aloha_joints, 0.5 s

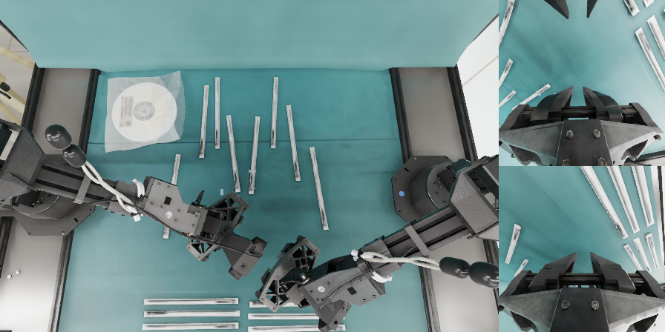R joints 30 19 16 -18 51 -100, -164 -74 56, 16 20 -97, -78 63 0, 26. L joints -13 18 17 7 43 23, -79 34 56, 3 -22 -97, -76 62 -17, 20. Camera -156 -16 796, 29 1 -96, 1 -100 -1
[-0.235, 0.306, 0.305, 0.115, 0.744, 0.394, 0.32, 0.518, 0.336, 0.272, -0.309, 0.891, -1.749, 0.42]

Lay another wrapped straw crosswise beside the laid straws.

[-0.110, 0.401, 0.145, 0.067, 0.767, 0.710, 0.34, 0.511, 0.241, 0.423, -0.350, 0.881, -1.556, 0.43]
